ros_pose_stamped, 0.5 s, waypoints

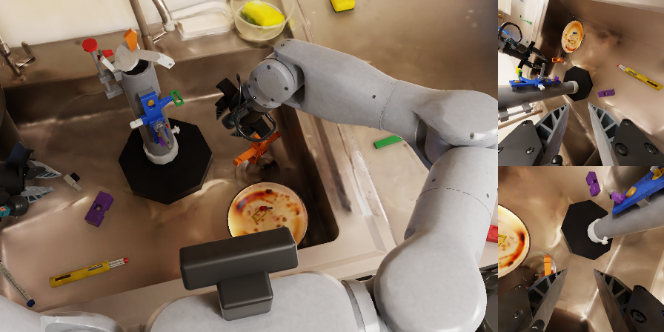R 489 -50 161, 19 44 -88, 77 50 41, 40. L 368 280 290, 28 -54 -79, -52 61 -60, 29. Camera -71 19 1115, 43 -9 -90, -21 -98 0
right_pose: {position: {x: 0.4892, y: -0.0497, z: 0.1608}, orientation: {x: -0.439, y: -0.865, z: -0.244, w: 0.014}}
right_gripper: {position: 0.0400}
left_pose: {position: {x: 0.3679, y: 0.2802, z: 0.2901}, orientation: {x: -0.305, y: 0.896, z: -0.319, w: 0.050}}
left_gripper: {position: 0.0289}

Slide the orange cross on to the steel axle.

right_pose: {position: {x: 0.4875, y: -0.1273, z: 0.1143}, orientation: {x: -0.458, y: -0.885, z: -0.043, w: 0.066}}
right_gripper: {position: 0.0405}
left_pose: {position: {x: 0.3679, y: 0.2800, z: 0.2901}, orientation: {x: -0.305, y: 0.896, z: -0.320, w: 0.050}}
left_gripper: {position: 0.0292}
